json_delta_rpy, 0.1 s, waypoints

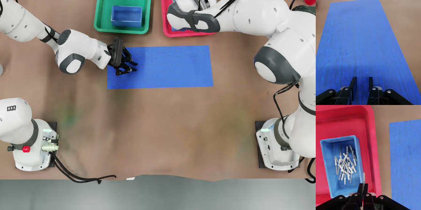R 493 -110 104, 3 0 -100, -100 2 -3, 5. L 314 103 17, -7 -69 -72, -99 11 0, 24. Camera -158 -23 1257, 23 1 -97, 0 -100 -1

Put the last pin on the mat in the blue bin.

{"right": {"position": {"x": 45.1, "y": -34.9, "z": -10.0}, "rotation": {"roll": 0.2, "pitch": 1.7, "yaw": 2.6}, "grip": 0.00}, "left": {"position": {"x": -0.1, "y": 2.1, "z": -2.0}, "rotation": {"roll": 0.8, "pitch": 0.1, "yaw": 0.2}, "grip": 0.28}}
